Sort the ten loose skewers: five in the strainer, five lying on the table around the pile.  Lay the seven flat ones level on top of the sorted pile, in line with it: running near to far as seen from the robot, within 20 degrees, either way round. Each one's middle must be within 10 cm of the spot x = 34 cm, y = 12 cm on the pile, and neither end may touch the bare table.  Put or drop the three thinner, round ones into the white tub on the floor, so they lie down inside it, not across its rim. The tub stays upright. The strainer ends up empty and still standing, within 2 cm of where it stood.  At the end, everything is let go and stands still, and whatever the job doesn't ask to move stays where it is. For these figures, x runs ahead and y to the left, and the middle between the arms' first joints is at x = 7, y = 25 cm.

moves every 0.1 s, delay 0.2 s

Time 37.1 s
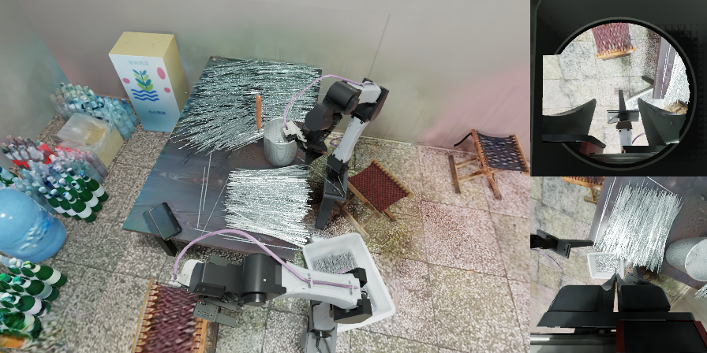C556 R537702399455586476475514596002 L475701295452587513522498598087

R533559441515469484499
R535561445515470485499
R538564451516470487499
R539565455516470488499
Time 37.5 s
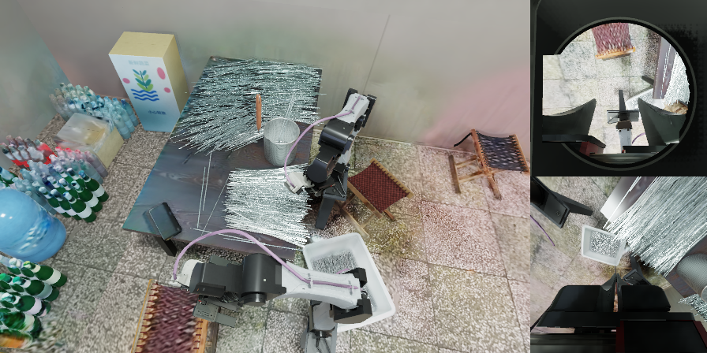C556 R546718377479595478445507583002 L475701295452587513522498598087

R541567460515471489499
R541567463514471490499
R541567467513471491499
R541567469511470492499
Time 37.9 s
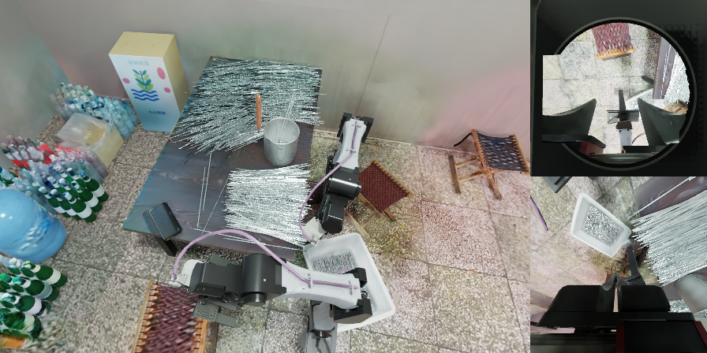C556 R559738360494599490422502563002 L475701295452587513522498598087

R541568471509469493499
R541568474509469493499
R541570478509469493499
R540573480508469493499
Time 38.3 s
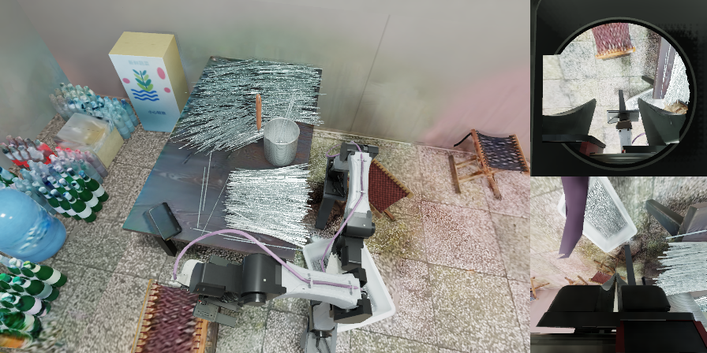C556 R572760349501600502407500536002 L475701295452587513522498598087

R539574484507470492499
R539575486507471491499
R539575488506473490499
R540576489506475488499
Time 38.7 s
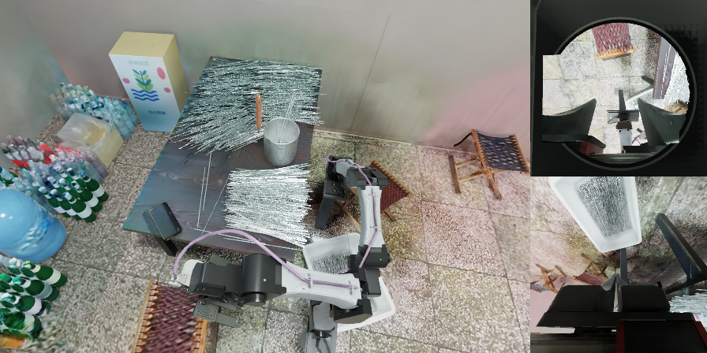C556 R586783342504599511400503506002 L475701295452587513522498598087

R540574492506478487499
R540573495505481486499
R534561501505485486499
R528550505505489487499
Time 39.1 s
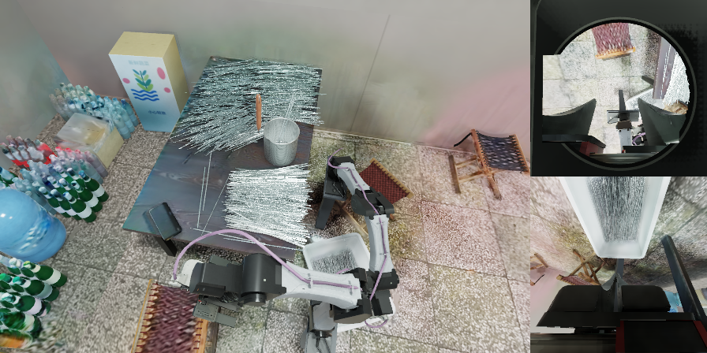C556 R598807336509598517402512482002 L475701295452587513522498598087

R517531505504493490499
R509517506503496493499
R504509507503498495499
R503508507503499496499
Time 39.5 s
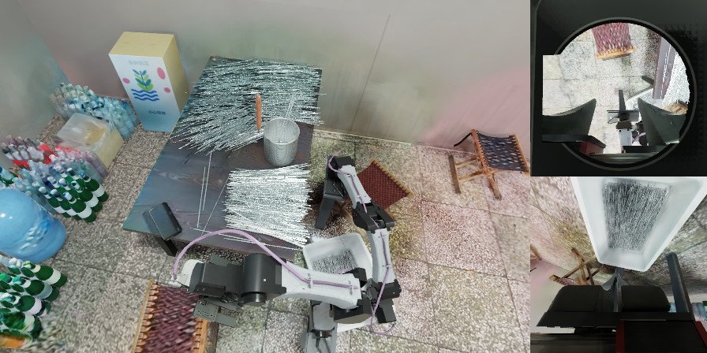C556 R606820334516597520406521472002 L475701295452587513522498598087

R503508507503499496499
R502509508503499497499
R501509509504499498499
R500507508503499499499
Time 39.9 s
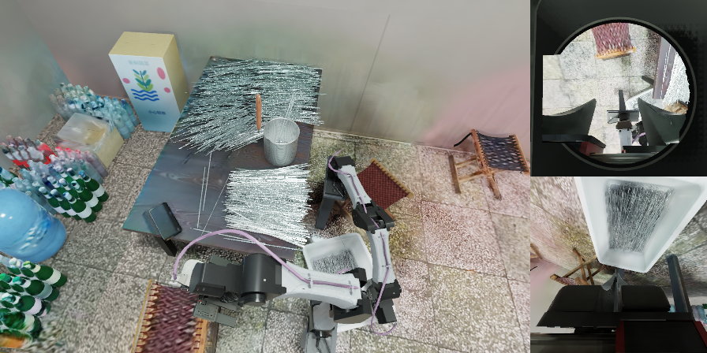C556 R607820334518596520407523471002 L475701295452587513522498598087

R500504505
hold
hold
hold
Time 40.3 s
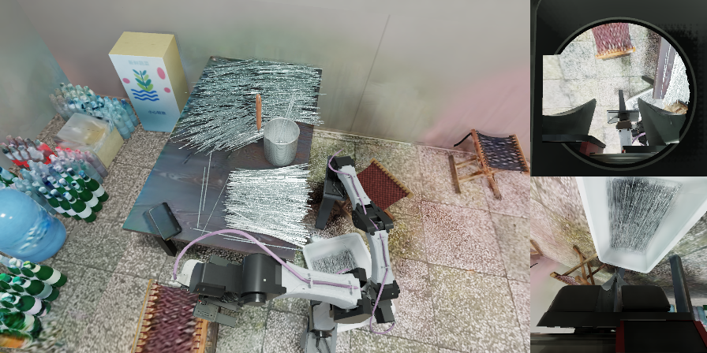C556 R607822336519596523408525471002 L475701295452587513522498598087

R499500501500501500514
R499499501501501500514
R500498501501500500510
R501498498
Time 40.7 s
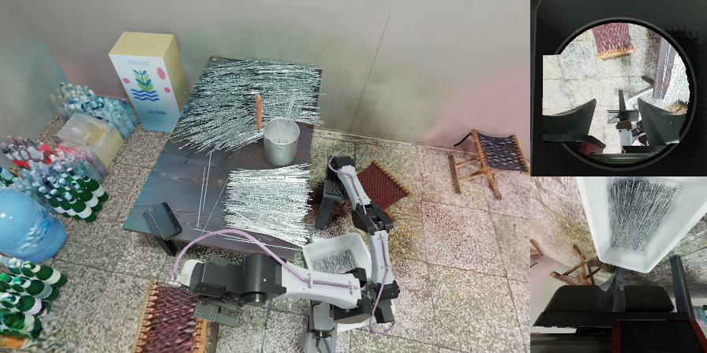C556 R607822337519595523408526471009 L475701295452587513522498598087

R500498498
R500497498
R493486508502504501500
R485474518505507501500
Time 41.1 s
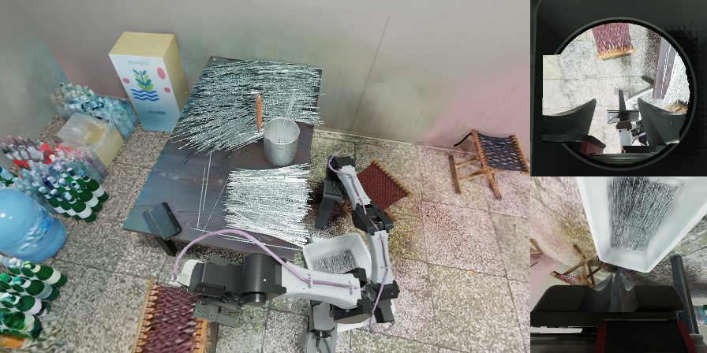C556 R607822337519595524408526471014 L475701295452587513522498598087

R476454532509512502500
R469436530507516502500
R465426530505520503500
R466426535505521503500
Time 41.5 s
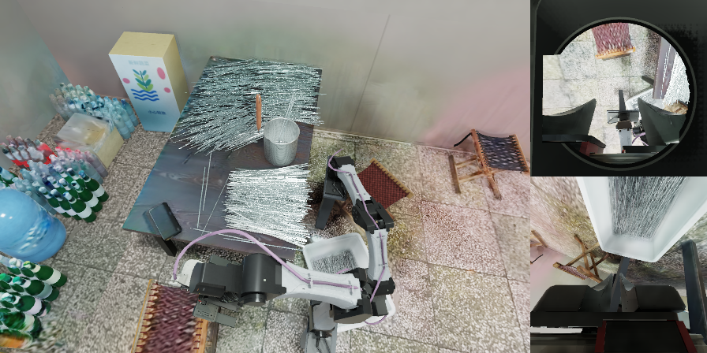C556 R603817348519592535406527479014 L475701295452587513522498598087

R467431543506522503500
R468437547507523503500
R467439548506526503500
R466439548504528503500
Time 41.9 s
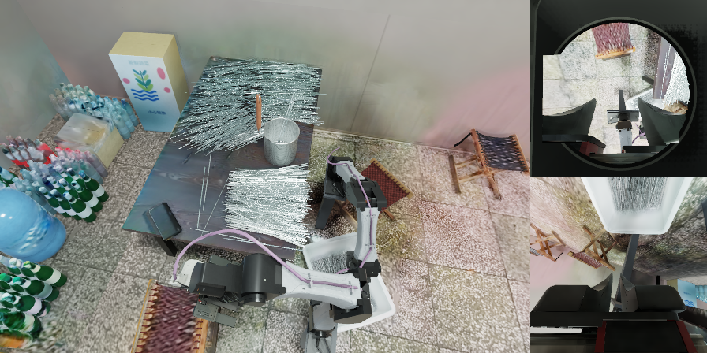C556 R591795362524590538403525502014 L475701295452587513522498598087

R465439548502531503500
R464441547500533504500
R462444547498536505500
R461448548497539506500
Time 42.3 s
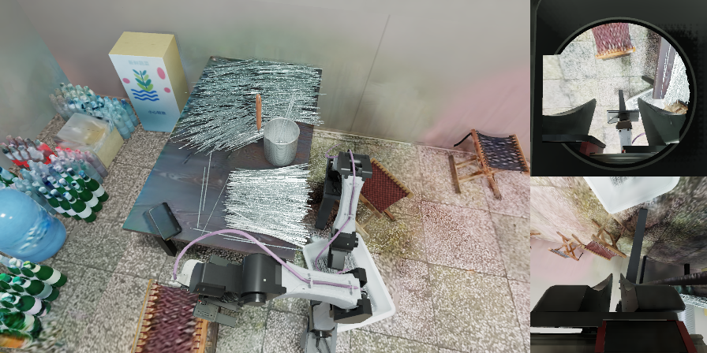C556 R579775378533588534408522532014 L475701295452587513522498598087

R459452550496542509505
R458456552495544511505
R457461554494545515500
R456466556494546518500
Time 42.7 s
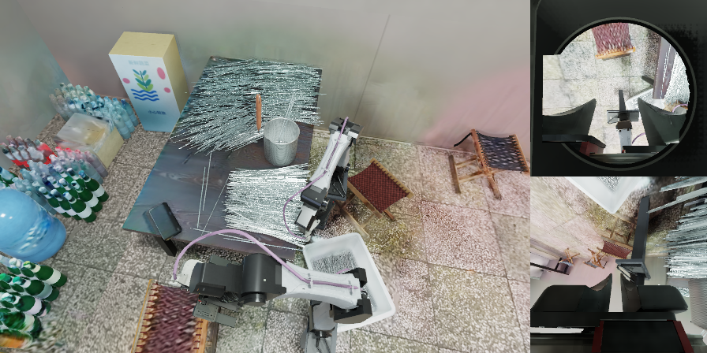C556 R564757394539591513430520569018 L475701295452587513522498598087

R460470557495545521500
R463473558497544522500
R469475559499542524500
R472475560500542525500
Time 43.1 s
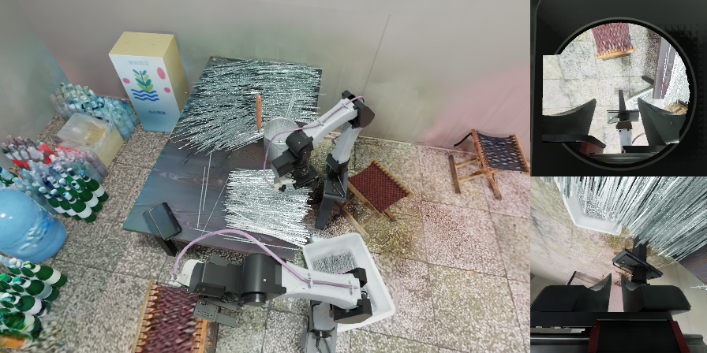C556 R548743411519597485471521594019 L475701295452587513522498598087

R476475560502542526500
R477474560503542527500
R480474561504542528500
R484473562505542527500
